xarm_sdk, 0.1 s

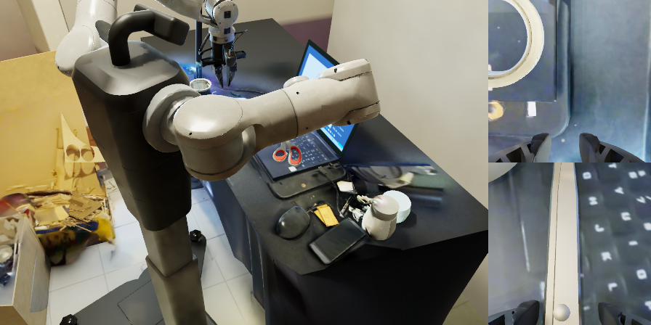R 470 -12 38, 25 37 -89, 83 -55 0, 37. L 435 228 166, 0 0 -100, -92 39 0, 17. Camera -342 -614 853, 53 51 -68, 69 -72 0
right.set_servo_cartesian([470.4, -11.7, 38.5, 179.9, -26.7, 56.5])
right.set_gripper_position(379)
left.set_servo_cartesian([435.2, 228.2, 166.0, 179.8, 0.0, -113.0])
left.set_gripper_position(176)

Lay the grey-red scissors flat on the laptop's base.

right.set_servo_cartesian([471.0, -10.3, 41.3, 180.0, -26.9, 56.5])
right.set_gripper_position(390)
left.set_servo_cartesian([438.2, 227.8, 168.6, 180.3, 0.2, -112.9])
left.set_gripper_position(186)
